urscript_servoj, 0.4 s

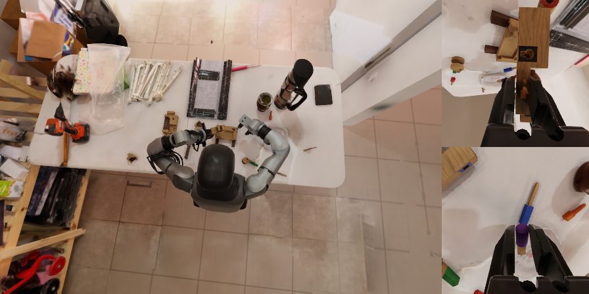R joints -95 -48 86 9 79 67 -2, 324 -152 68, 27 -11 -96, 77 -58 28, 16. L joints -64 66 -29 -41 99 -79 -4, 251 69 152, 40 -45 -79, 89 40 23, 14. Camera -8 -13 1044, 21 3 -98, 12 -99 -1
servoj([-1.6629, -0.8415, 1.5092, 0.1622, 1.3775, 1.1768, -0.0322]) # right
rq_move(204) # right
servoj([-1.1106, 1.1579, -0.5042, -0.7077, 1.7306, -1.3871, -0.0640]) # left
rq_move(211) # left

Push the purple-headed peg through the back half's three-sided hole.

servoj([-1.6793, -1.0141, 1.6522, -0.1648, 0.8831, 0.7611, 0.0122]) # right
rq_move(251) # right
servoj([-1.1246, 1.1808, -0.5701, -0.6993, 1.7078, -1.3385, -0.0777]) # left
rq_move(255) # left
